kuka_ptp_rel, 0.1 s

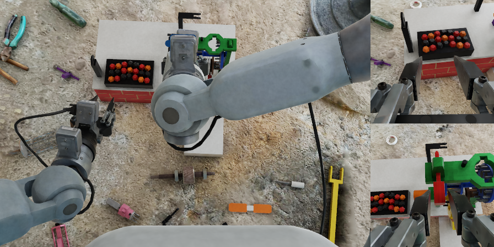R joints 33 76 -90 110 140 24 72, 489 8 351, 63 -3 -77, -4 -100 0, 22. L joints 40 -23 50 -119 -66 -8 -46, 420 203 249, 80 -14 -58, -15 -99 2, 39. Camera 104 12 1201, 26 0 -97, -1 -100 0

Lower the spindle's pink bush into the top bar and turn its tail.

R: PTP_REL {A1 0.82, A2 -0.07, A3 0.65, A4 1.37, A5 0.42, A6 0.38, A7 1.06}
R: GRIP(22.9)
L: GRIP(39.6)
